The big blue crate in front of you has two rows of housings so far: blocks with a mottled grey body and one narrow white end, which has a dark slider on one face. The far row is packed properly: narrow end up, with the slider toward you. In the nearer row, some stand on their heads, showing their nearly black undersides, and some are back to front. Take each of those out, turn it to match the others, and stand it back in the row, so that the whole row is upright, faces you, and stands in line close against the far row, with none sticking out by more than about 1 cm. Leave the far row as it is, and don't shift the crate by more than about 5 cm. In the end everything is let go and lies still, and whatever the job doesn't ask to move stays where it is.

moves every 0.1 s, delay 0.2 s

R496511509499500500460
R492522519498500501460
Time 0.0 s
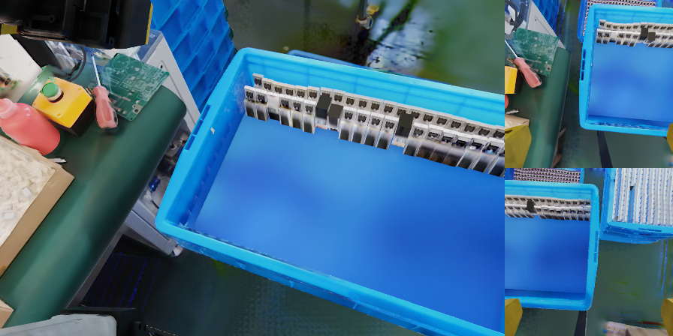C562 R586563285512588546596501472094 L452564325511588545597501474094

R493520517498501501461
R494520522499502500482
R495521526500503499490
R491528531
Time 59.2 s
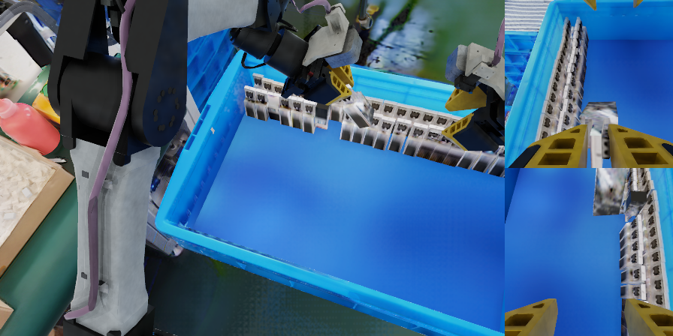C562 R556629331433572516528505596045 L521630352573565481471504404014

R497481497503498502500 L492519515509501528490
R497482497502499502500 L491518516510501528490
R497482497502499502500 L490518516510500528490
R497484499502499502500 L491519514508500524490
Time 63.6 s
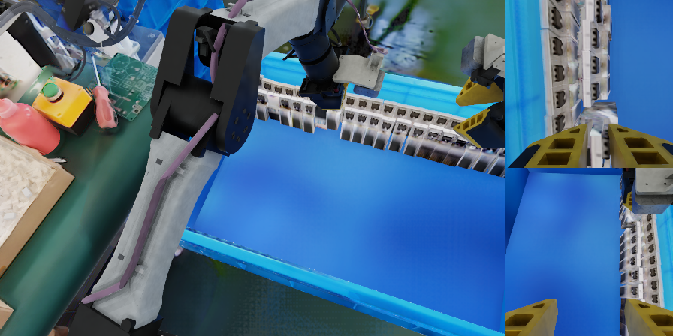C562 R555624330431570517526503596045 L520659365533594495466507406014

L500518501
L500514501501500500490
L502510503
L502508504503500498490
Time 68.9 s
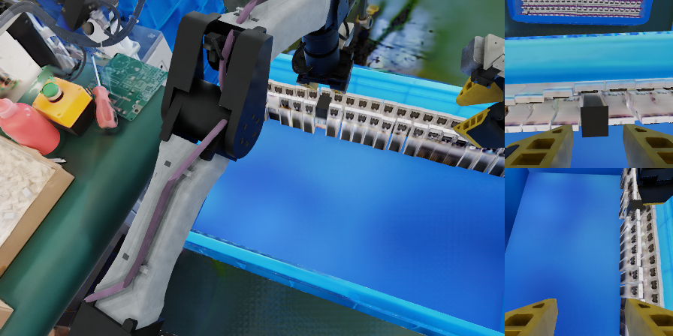C562 R555624330431571517526503596045 L513658372508599512593497463034

L495507502501499504500
L495507501501499503500
L495507501501500503500
L496506501
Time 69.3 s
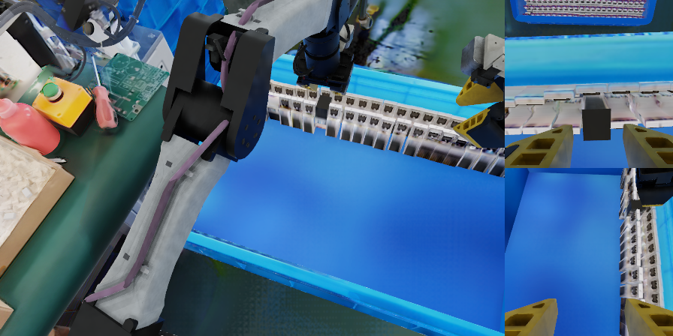C562 R555624330431571517526503596045 L513659372506599513593499464034

L497504501
L498503500
hold
hold
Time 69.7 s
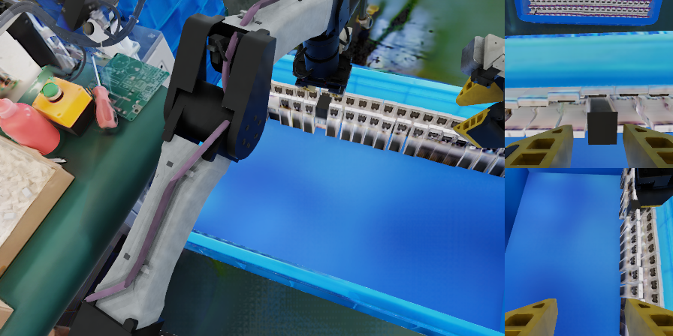C562 R555624330431571517526503596045 L512660373505599514593501464034

hold
L502501498499500499500
L504502497498501497500
L504502497498501497500
L504503497498501498500
L503504498
L503505498
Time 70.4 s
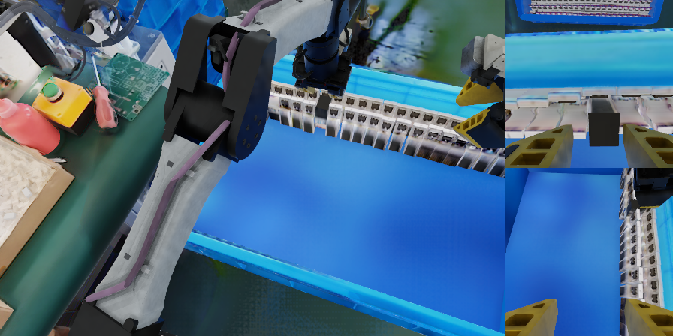C562 R555624330431571517526503596045 L512661372504599513593501464034

L503506499
L504506500
L504507500
L504508500
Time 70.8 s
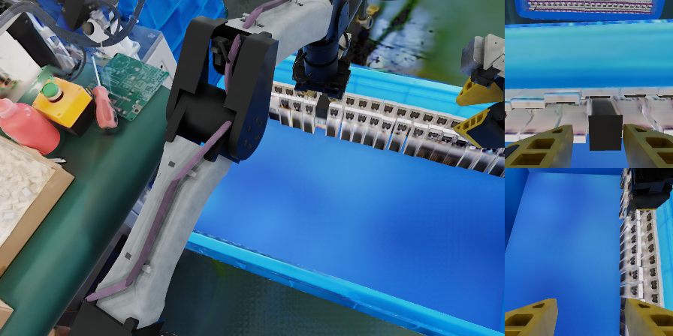C562 R555624330431571517526503596045 L512663372504599513593501464034

L504509500
L504510500
L504509499
L503509498
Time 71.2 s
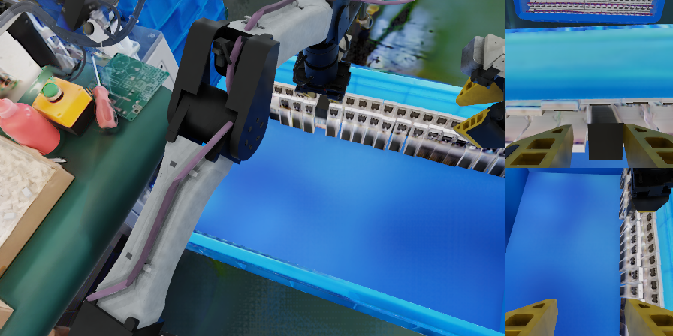C562 R555624330431571517526503596045 L512664373505599514593501464034

L503504499
L505497501500500497500
L505496502501500497500
L505496501501500497500
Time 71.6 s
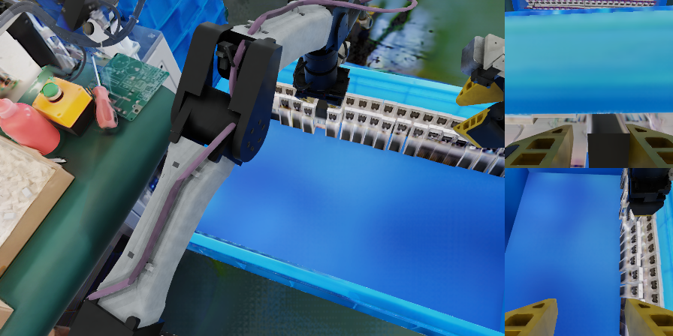C562 R555624330431571517526503596045 L512667372504599512593501464034

L504496501
L503495500
L503493501
L502494501
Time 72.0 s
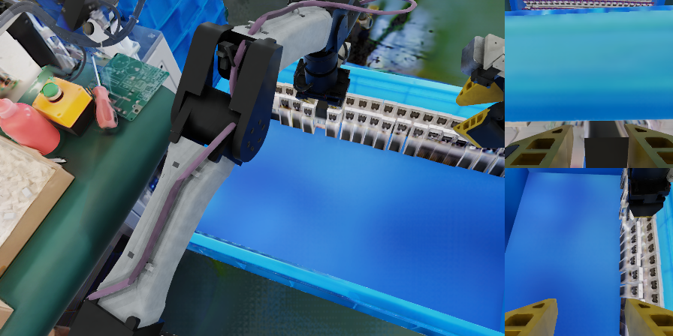C562 R555624330431571517526503596045 L512668372505599512593499464034

L501493502
L501492503
L501492503
L501492503
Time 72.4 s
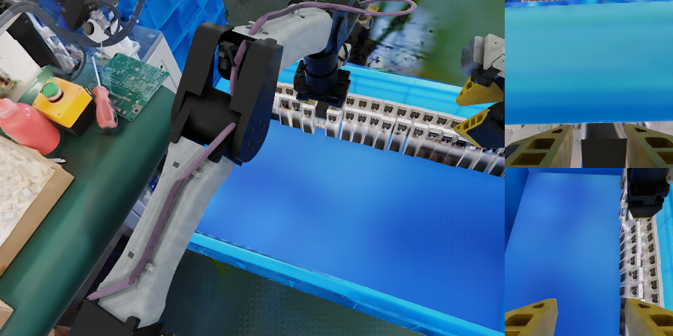C562 R555624330431571517526503596045 L513669371506599512593499464034

L501492503501500499466
L501493502501500499466
L501495502501500500478
L500497501500500500478
L500499500500500500478
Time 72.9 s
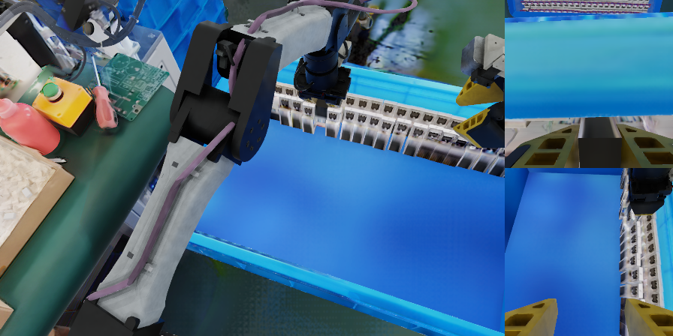C562 R555624330431571517526503596045 L513667372506599513593499464023

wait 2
L504497498498500497490
L509494497497500494490
R500500500484517505510 L508494497498500494490
R500500500468534510510 L506494499499500496490
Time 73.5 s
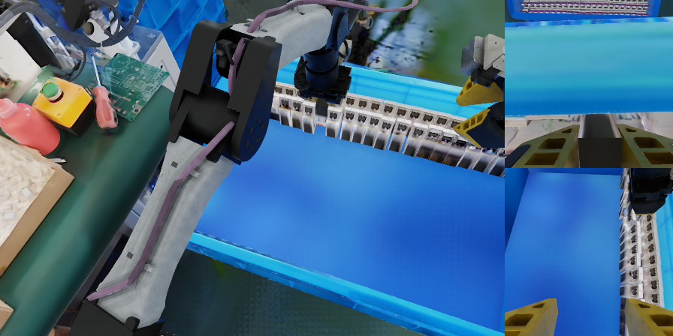C562 R555624330431571517526503596045 L514667371508599512593497464023

R500500500455548514506 L504495500
R500500500448555516500 L503497500
R499500500444559518500 L502490500
R499500500442561518500 L502481500
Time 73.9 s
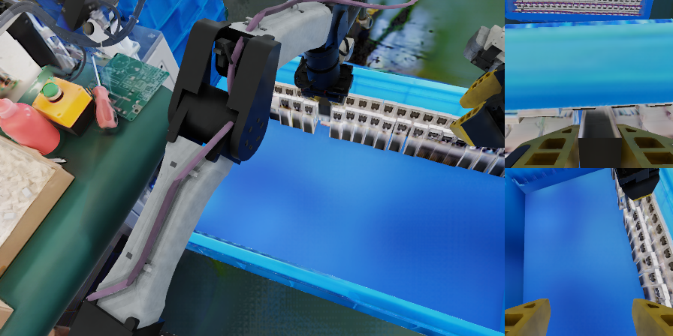C562 R555624330431570517555536575055 L514666371510599511593495463023

R500500500444559518500 L500466501500500500490
R500500500447556517500 L497454503502500502490
R500500500456546514500 L496455505503500502490
R499500500460542513500 L493456498502499502490
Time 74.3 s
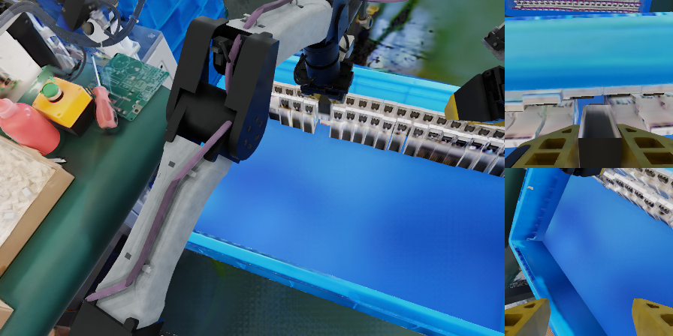C562 R555624330430569519572569508055 L514660371510599510593495464023

R499500500462540512500 L491459490
R499500500461541512500 L488461484499499503490
R500501500471531509500 L490475486499500503490
R500501500466536511500 L498488481496499496490
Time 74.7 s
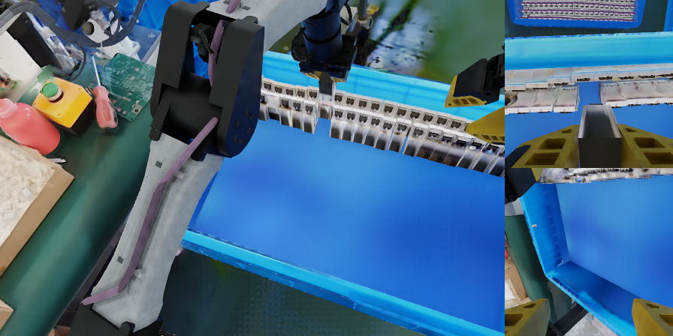C562 R555624330431569520557569455055 L514644370511599513593494464023

R500501500458544513500 L505499474493498489490
R500501500450553516500 L511504468490497482490
R500501500445558517500 L519499472491497476490
R491504504456546514500 L524494478493496473490
